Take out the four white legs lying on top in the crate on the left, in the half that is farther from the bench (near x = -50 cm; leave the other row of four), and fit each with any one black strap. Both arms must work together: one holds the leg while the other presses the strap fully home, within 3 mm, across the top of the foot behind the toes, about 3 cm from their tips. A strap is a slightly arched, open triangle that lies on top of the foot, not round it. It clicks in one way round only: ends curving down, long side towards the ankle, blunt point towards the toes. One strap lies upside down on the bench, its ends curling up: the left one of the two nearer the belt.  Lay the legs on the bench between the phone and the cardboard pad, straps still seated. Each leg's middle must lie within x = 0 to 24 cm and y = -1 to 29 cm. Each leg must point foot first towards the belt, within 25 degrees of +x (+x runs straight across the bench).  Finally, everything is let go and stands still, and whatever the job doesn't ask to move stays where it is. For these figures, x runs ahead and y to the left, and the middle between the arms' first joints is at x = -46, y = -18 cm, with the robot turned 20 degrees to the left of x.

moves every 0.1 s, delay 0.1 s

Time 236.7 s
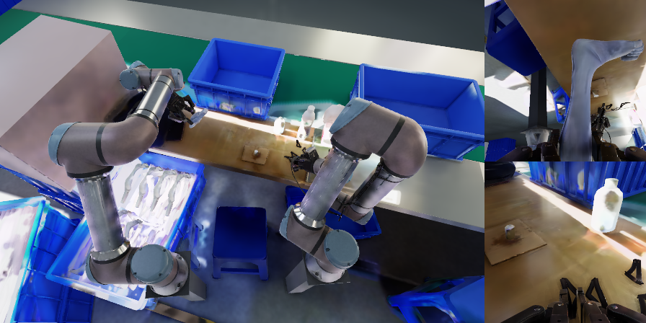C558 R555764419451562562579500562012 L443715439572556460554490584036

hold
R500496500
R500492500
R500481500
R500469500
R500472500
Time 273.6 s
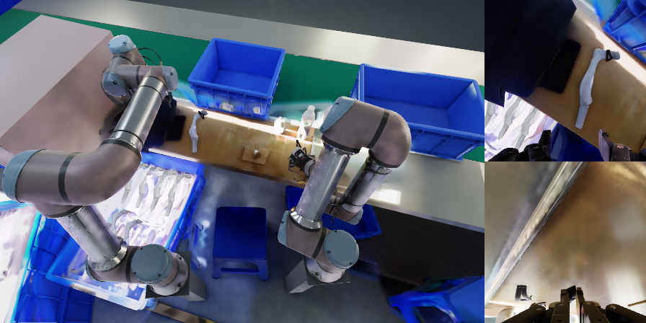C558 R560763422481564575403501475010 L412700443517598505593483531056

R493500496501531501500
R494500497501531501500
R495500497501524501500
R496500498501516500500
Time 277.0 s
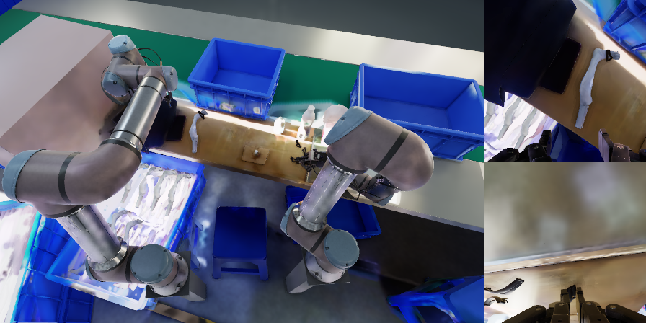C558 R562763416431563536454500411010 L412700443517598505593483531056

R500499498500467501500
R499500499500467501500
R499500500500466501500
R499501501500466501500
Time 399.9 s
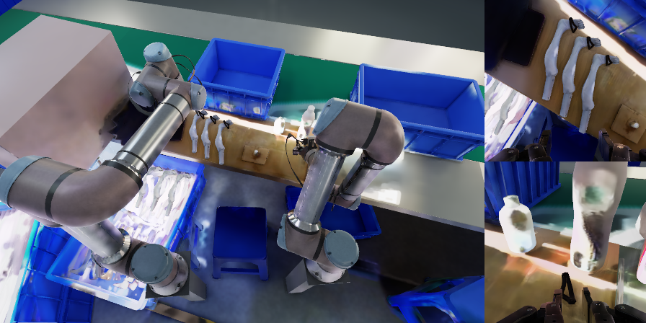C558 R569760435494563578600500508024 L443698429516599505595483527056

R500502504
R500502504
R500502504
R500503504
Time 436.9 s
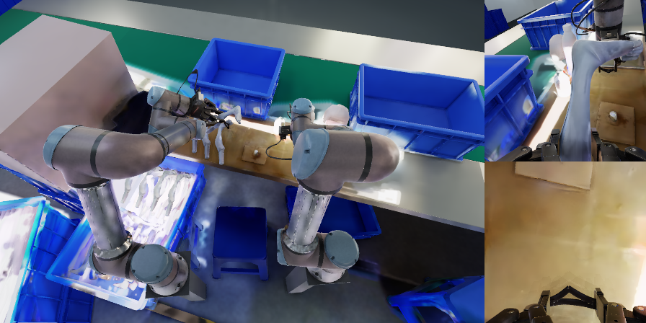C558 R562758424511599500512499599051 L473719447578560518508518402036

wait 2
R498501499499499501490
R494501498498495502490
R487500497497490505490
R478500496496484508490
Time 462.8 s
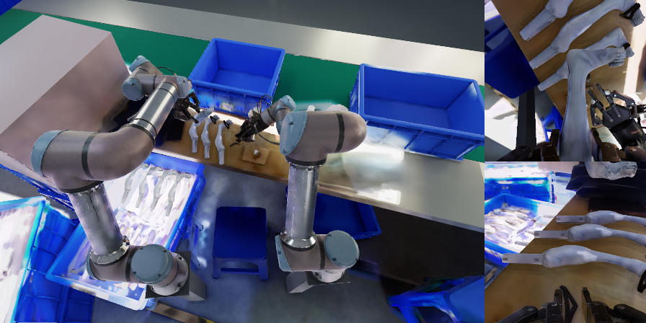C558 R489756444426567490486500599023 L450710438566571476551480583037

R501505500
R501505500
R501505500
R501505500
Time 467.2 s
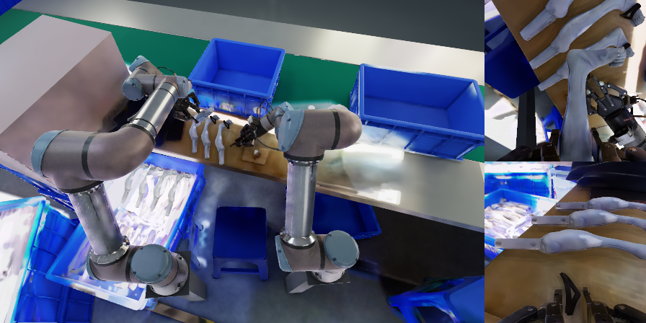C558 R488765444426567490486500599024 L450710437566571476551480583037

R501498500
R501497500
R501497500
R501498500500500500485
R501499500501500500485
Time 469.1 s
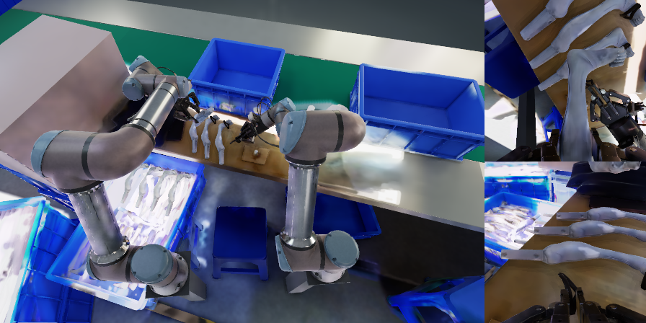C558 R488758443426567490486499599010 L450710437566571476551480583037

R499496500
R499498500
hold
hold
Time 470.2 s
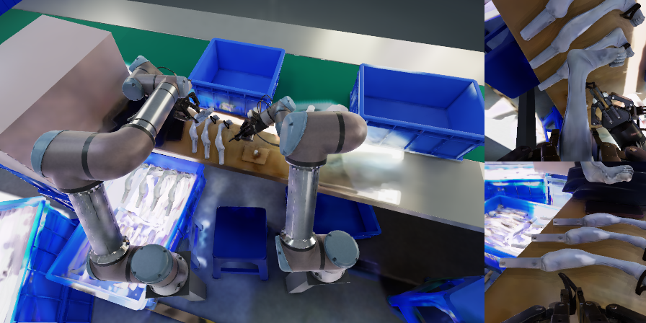C558 R487753444425566494491499600010 L450710437566571476551480583037

R472443504502528509500
R469444504502529510500
R465449505503530510500
R461454506503530510500
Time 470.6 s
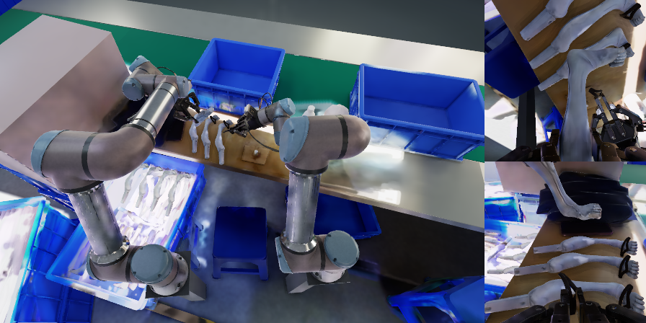C558 R481740446422561513514497599010 L450710437566571476551480583037

R465465505502526509500
R469474505502521508500
R475482504501517506500
R479490503500513505500
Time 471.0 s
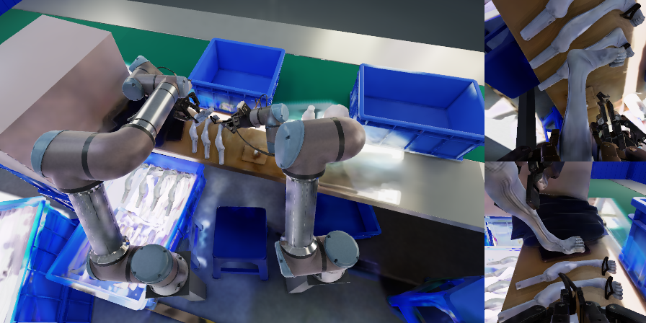C558 R472730448423555532536496593010 L450710437566571476551480583037

R482493503500511504500
R485496502500509503500
R488497502500507502500
R489498502501507502500
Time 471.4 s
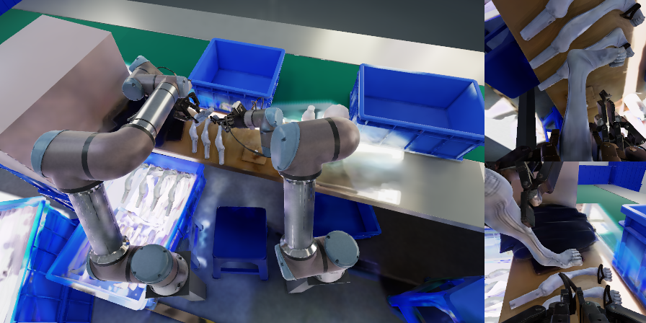C558 R468728449424552540545497589010 L450710437566571476551480583037

R490499502500506502500
R491499503500506502500
R491500503500505501500
R492500502500505501500
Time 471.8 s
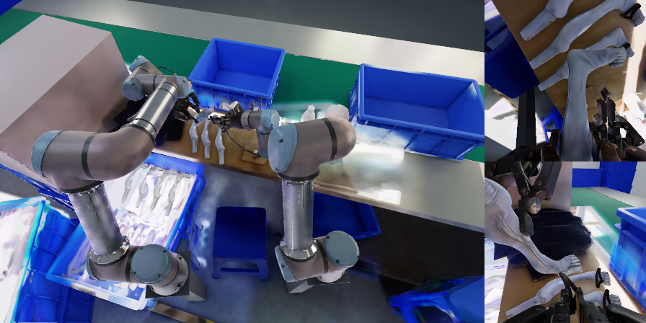C558 R465727449425550544549497587010 L450710437566571476551480583037

R493501502500504501500
R493501502500504501500
R494501502500504501500
R495501502500503501500
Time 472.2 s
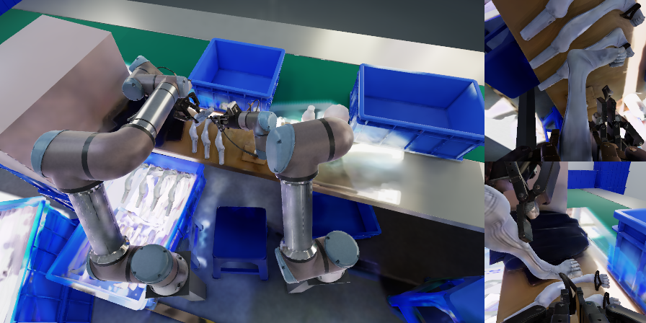C558 R463726450427549547553498585010 L450710437566571476551480583037

R495501501500503501500
R496502501
R496502501500503500500
R496502501
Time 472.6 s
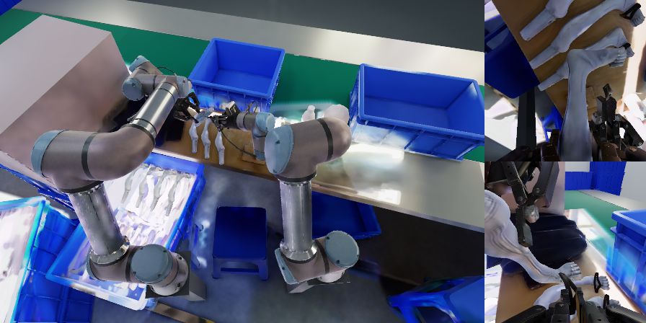C558 R462726450427549549555498584010 L450710437566571476551480583037

R496502501500502500500
R496502501500502501500
R497502501
R497502501500502501500
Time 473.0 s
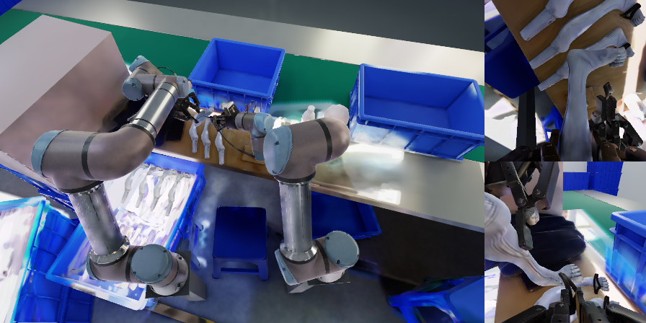C558 R461725450428548550556498583010 L450710437566571476551480583037

R497502501
R497502501500503500500
R497502501
R497502501
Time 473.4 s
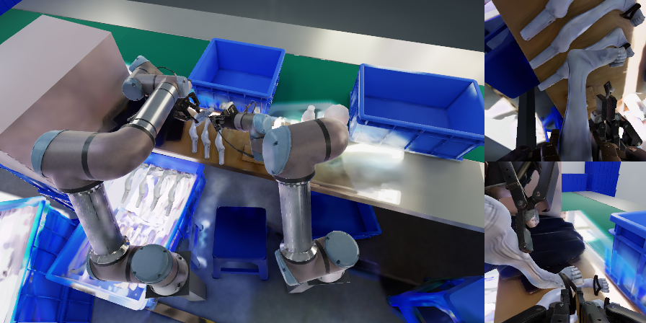C558 R460725451429548551558498582010 L450710437566571476551480583037

R498502501
R499502501
R500503501
R500503500
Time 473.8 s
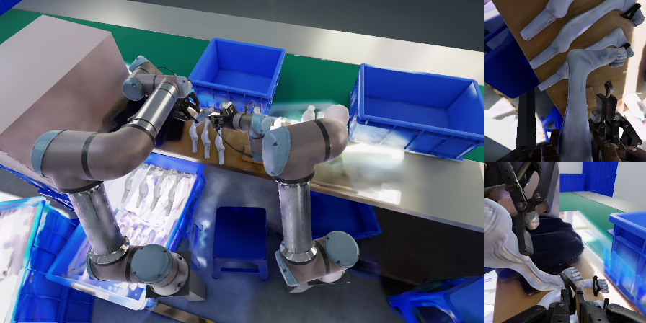C558 R459725451429548552559498581010 L450710437566571476551480583037

R500503500
R500502500
hold
hold
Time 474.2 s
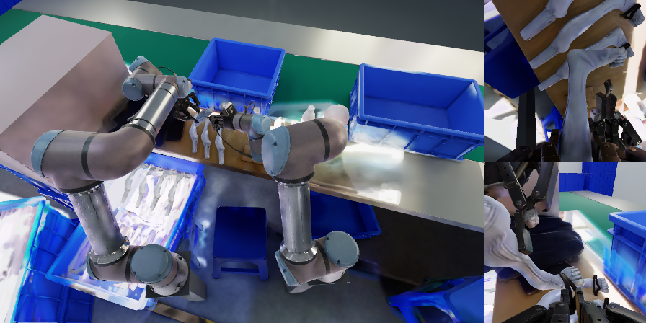C558 R459725451430548552559498581010 L450710437566571476551480583037

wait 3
R495500502
R489500504
R483500506501500499500
R480500507
R479500507501500498500
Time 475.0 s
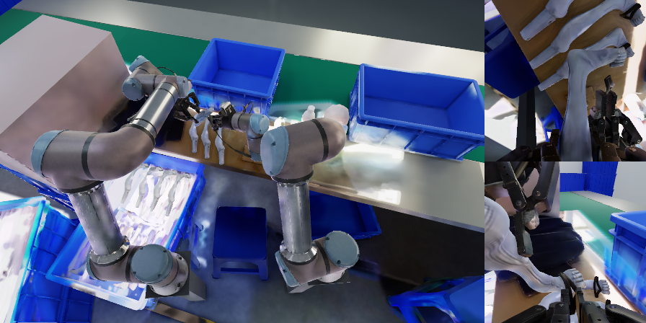C558 R458726452430548552559498581010 L450710437566571476551480583037

R480501506
R482501505
R487503504
R490505503
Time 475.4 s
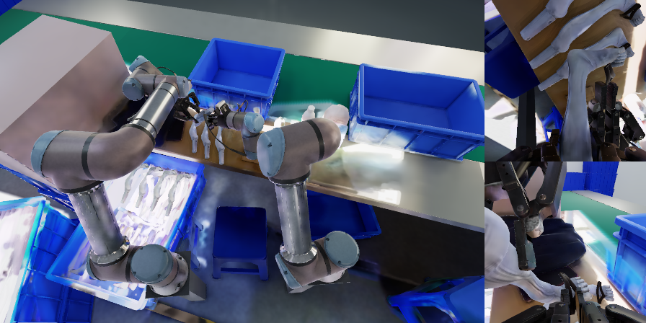C558 R453726453430548553559496581010 L450710437566571476551480583037

R494506503
R496507502
R498505501
R499503501
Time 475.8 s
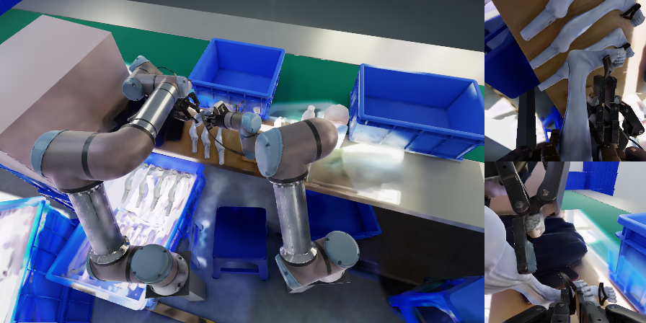C558 R451727454430549553559496581010 L450710437566571476551480583037

hold
hold
R499500500500500500508
R499500500500500500508
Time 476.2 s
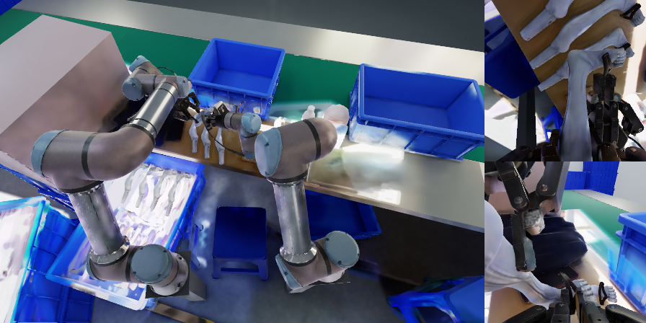C558 R451728454430549553559496581010 L450710437566571476551480583036

R499500500500500500508
R500500500500500500508
R500500500500500500506
hold
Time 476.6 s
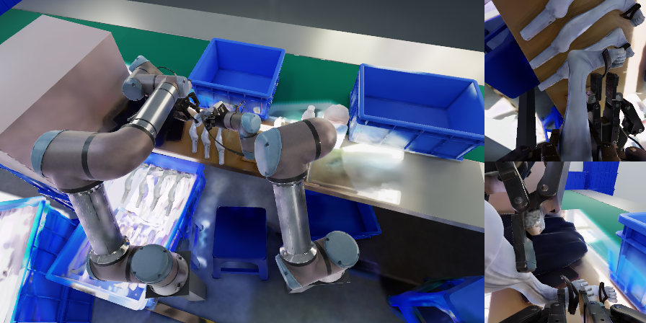C558 R451728454430549553559496581018 L450710437566571476551480583036

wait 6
R503498499
R506497498
R508496497
R510494496
R509492496
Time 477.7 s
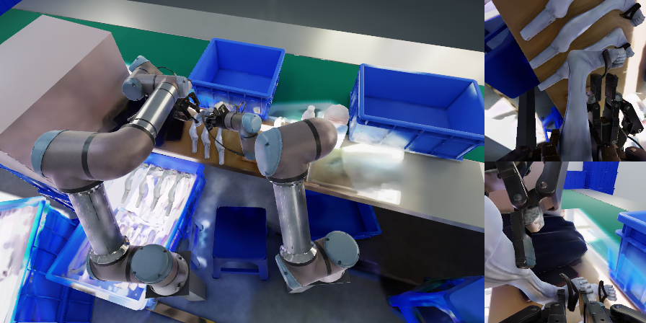C558 R451728454431549553559497581018 L450710437566571476551480583036

R507491498501495502500
R504490500502490505500
R502489502502485507500
R500488503503481509500
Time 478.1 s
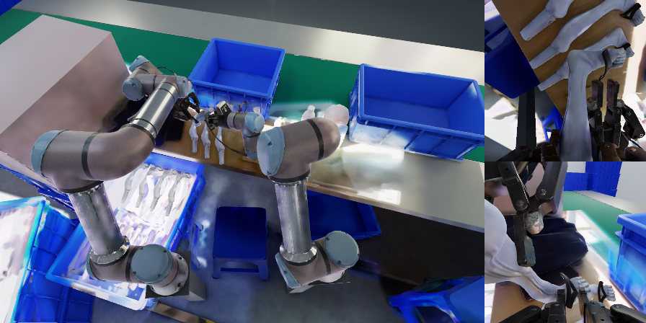C558 R453726453428548551556497583018 L450710437566571476551480583036

R499492503502485507482
R498495503502489505482
R498497502501494503482
R497498502500497501490
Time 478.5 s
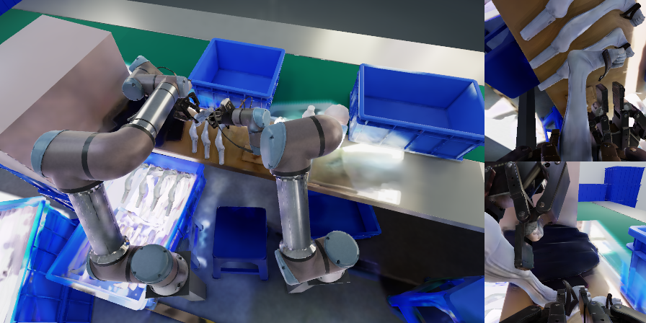C558 R453724454420542542546498589018 L450710437566571476551480583036

R497499502500499501489
R497499502
R496500502
R496499502
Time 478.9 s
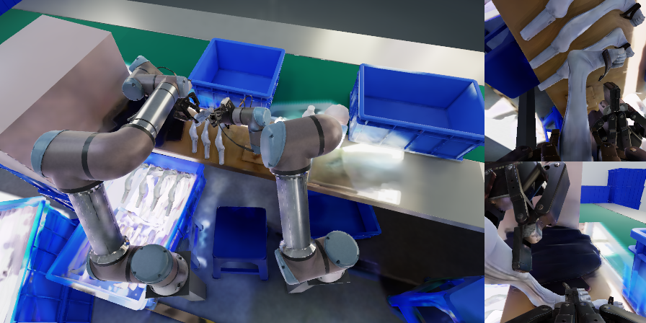C558 R452723454418541541544498590000 L450710437566571476551480583036

R496499502
R496499502
R496500502
R497500501
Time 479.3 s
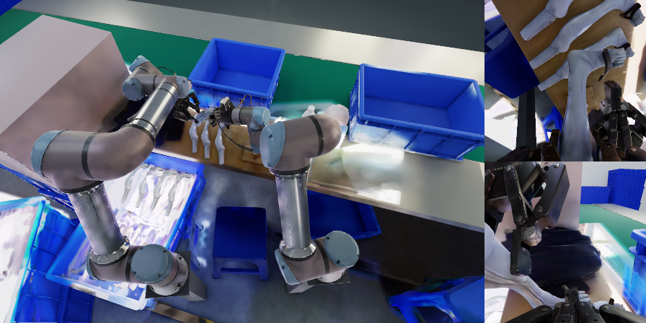C558 R452723455418541541544498590000 L450710437566571476551480583036

R498500501
hold
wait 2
R500501501500499498500
R500502501
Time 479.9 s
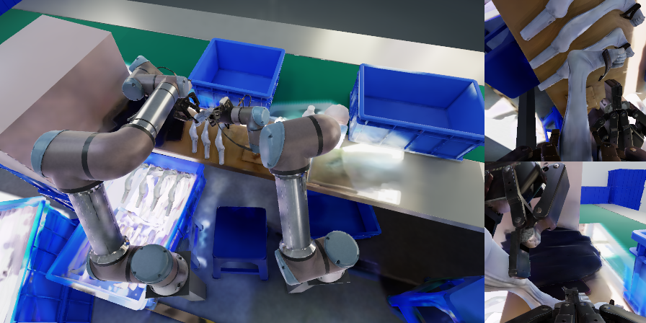C558 R451723455418541541544498590000 L450710437566571476551480583036

R500503502500499497500
R500501502500499497500
R500501501
R500500501
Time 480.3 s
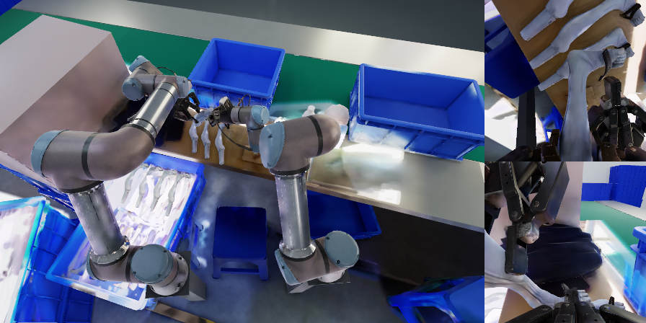C558 R451724456419543540543498590000 L450710437566571476551480583036

R499499501
R499499501
R499500501
R499501500
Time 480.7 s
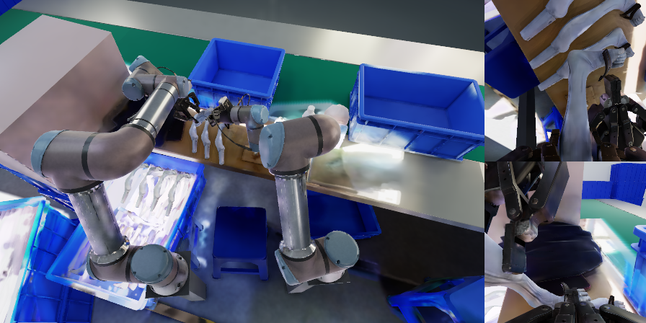C558 R451725456419544539543498590000 L450710437566571476551480583036

hold
R499503500
R499503500
R500503500
R500503501
R500503501
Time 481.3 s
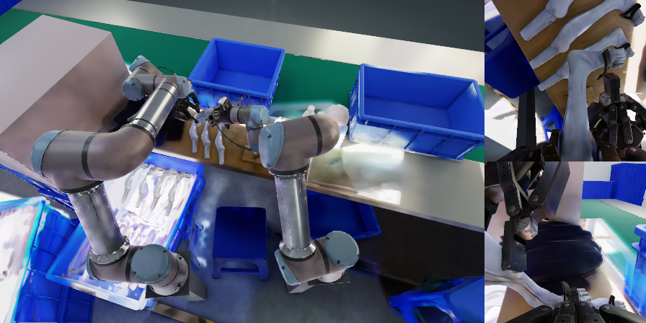C558 R450726456419544539543497590000 L450710437566571476551480583036

R500504501
R500503500
R500503500
R499503500
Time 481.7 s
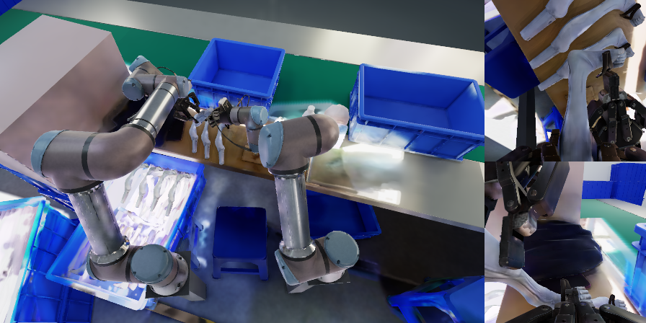C558 R450726456419544539543497590000 L450710437566571476551480583036

R499503500
R499503500
R499503501
R500504501
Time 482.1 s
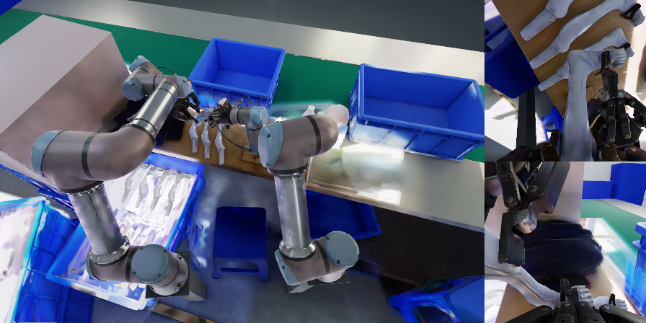C558 R450727456419544539543497590000 L450710437566571476551480583036

R500503501
R500503500
R500504500
R500500500
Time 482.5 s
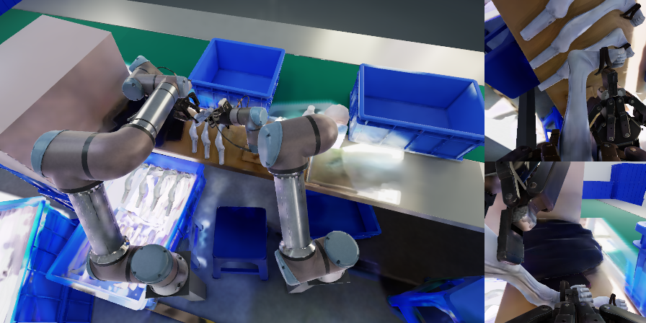C558 R450728456419544539543497590000 L450710437566571476551480583036

hold
R500499500
R501498499
R501497499
R502497498
R502496498
R502496498
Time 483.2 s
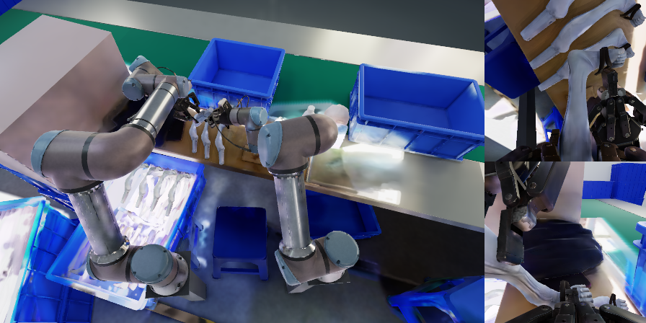C558 R450728456419544539543497590000 L450710437566571476551480583036

R506490496
R511484494
R524473490501500500524
R536464486501500500524
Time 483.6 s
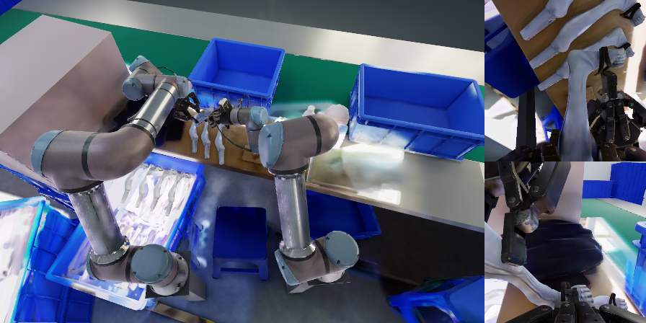C558 R451726455419544539543498590000 L450710437566571476551480583036

R546456483501500500524
R554452481500500500524
R543461484500500500516
R531472488
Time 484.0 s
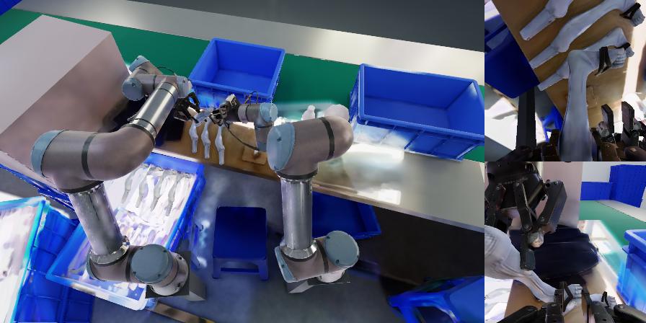C558 R461717452419544539543497590024 L450710437566571476551480583036

R518483492
R509491496
R505494498
R502497499
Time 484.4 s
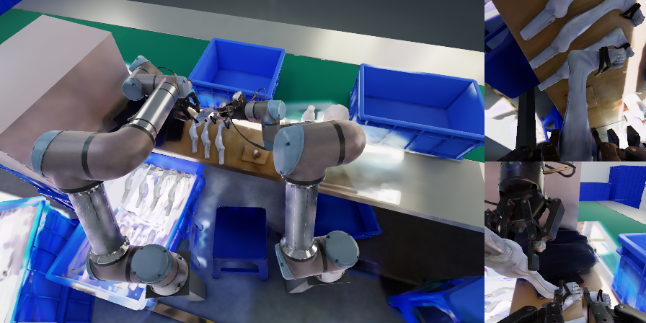C558 R466712449419544539543497590024 L450710437566571476551480583036

hold
hold
hold
hold
R504499499 L502501500502501501490
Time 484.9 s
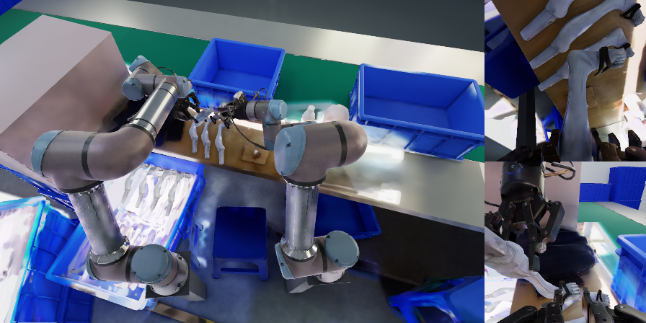C558 R467711449419544540543497590024 L450710437566571476551480583036

R509497497 L504503500504502502490
R515495495 L505504500505504503490
R519493494 L507504500506505504490
R521492493 L507505500507505504490
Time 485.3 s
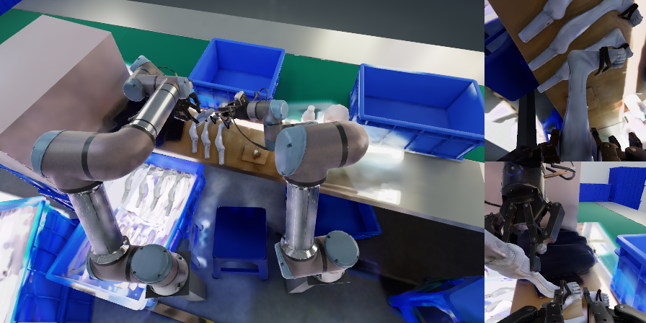C558 R468711449419544540543497590024 L450711438565573477553479582036

R522492493 L508505500507505505490
R521492493 L507505500507505504490
R522492493 L508505500507505504490
R522492493 L508505500507505504490
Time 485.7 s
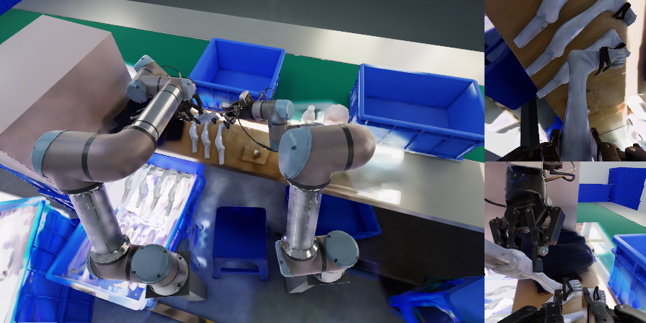C558 R473709447419544540543497590024 L452712438561576479557476579036

R522491493 L508505500507505504490
R523491493 L508506500507506504490
R523491493 L508506501508506504490
R523491493 L508506501508506504490
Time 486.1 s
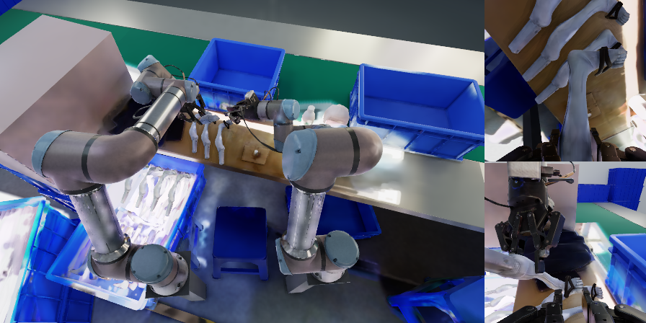C558 R478707445419544540543497590024 L454713438558579481560474575036

R522492493 L508506501507505504490
R521492493 L508506500507505504490
R522492493 L508506500507505504490
R522492493 L508506500507505504490
